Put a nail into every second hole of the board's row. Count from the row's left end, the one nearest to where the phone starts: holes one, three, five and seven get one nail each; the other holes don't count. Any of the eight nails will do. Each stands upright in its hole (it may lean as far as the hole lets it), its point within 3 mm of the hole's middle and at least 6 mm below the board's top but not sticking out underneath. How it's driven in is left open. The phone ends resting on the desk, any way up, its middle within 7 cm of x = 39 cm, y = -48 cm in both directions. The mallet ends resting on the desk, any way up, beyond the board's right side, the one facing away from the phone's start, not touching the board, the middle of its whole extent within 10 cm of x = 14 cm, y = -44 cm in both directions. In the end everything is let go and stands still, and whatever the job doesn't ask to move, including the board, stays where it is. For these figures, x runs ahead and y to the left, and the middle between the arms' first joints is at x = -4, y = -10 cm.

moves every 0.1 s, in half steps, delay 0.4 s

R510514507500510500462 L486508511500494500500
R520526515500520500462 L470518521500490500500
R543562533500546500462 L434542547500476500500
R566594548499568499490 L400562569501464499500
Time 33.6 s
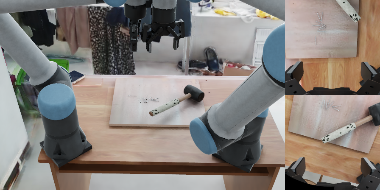C537 R517632489499600501597501524085 L493635504497600501494501400085

R585626562499590499474 L370582590501454499500
R598648570497602500490 L350596603500446497500
R605664574497608500500 L337604610500444497500
R608672574499610499500 L331610613499442499500
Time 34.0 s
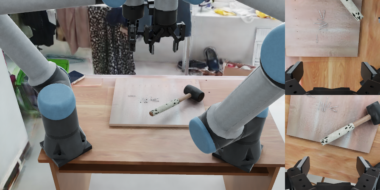C537 R519635491499600501599501516064 L490637506497600501498501400085

R605680571499608499500 L328614613499440499500
R601684567499604499500 L327618611499440499500
R588682557499592499500 L327620611500440500500
R577676548497578500500 L328622610500442500500
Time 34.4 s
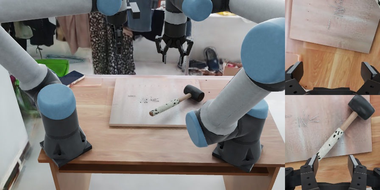C537 R530651499499600501597501476046 L474647518498600501519502402085

R556648532497556500500 L330626609499442499500
R539622521497538500500 L331630607499442499500
R524584508497522500500 L334636604499444499500
R513554502500512500500 L337640602499444499500
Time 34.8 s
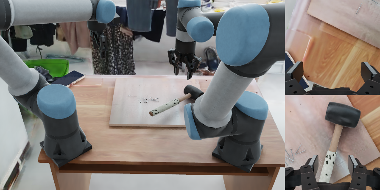C537 R541672509500600501579501438046 L454660533499600501542501409085

R509532497500506500500 L351644591499450499500
R504518496 L363644582499454499500
R503512494 L396628562499464499500
R501508496 L424610542499474499500
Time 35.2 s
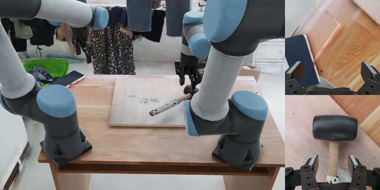C537 R546687512500600500566500425046 L435675547500600501563501422085

R501506496 L454578525497484500500
R501504496 L473550512499492501500
L486528505
L493516501
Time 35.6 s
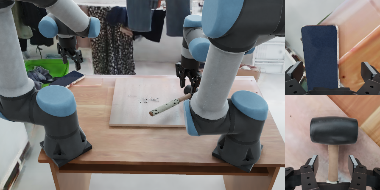C537 R547690512500600501564501424046 L419691557500600501577500436085

L496508499
L497506497
L497504497
L497504497
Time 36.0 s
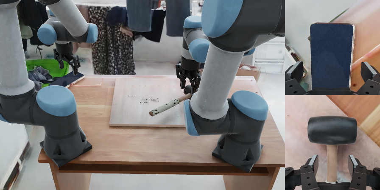C537 R547691512500600500564500423046 L415698560500600500579500439085

L499502496
hold
hold
hold
hold
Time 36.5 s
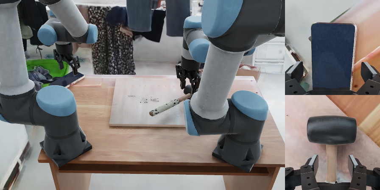C537 R547691512500600500564500423046 L414699560500600500580501440085

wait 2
R499504501500502500500 L499502499
R499510501 L497508497
R497516503500506500500 L496514493
R496524501500508500500 L493520490
R494528500500508500500 L492524489
R493532498499508501500 L490526487
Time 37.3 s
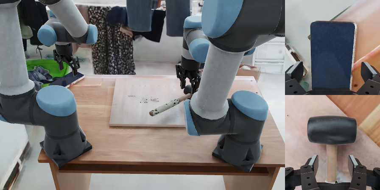C537 R547690512500600500564500423046 L414699559499600500580500440085

R494532497497508500500 L492528489
R494534497497506500500 L492528489
R496534496 L493528493
R497534497 L494528494
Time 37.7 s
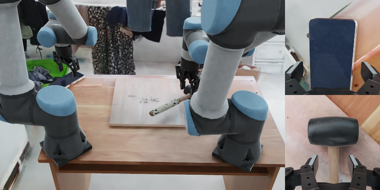C537 R547692513500600501562501421046 L413701558499600500580501440085

R500532497 L497528497
R501532496 L499526499
R503528497 L499524499
R506526497 L500522500
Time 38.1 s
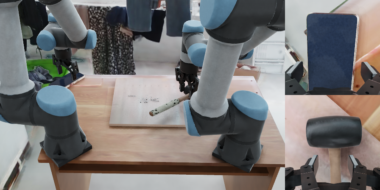C537 R546696513500600500560500420046 L412704557499600500580501440085

R507522499 L500518500
R507520499 L500516500
R504516499 L500512500
R504512499 L500510500
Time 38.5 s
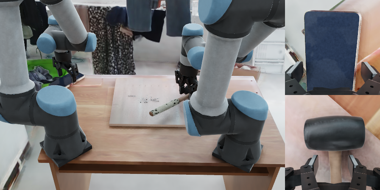C537 R546699513500600500560500420046 L412707556499600500580501440085

R503508497 L500508500
R503506497 L499506501
R501506496 L499504501
R501506496
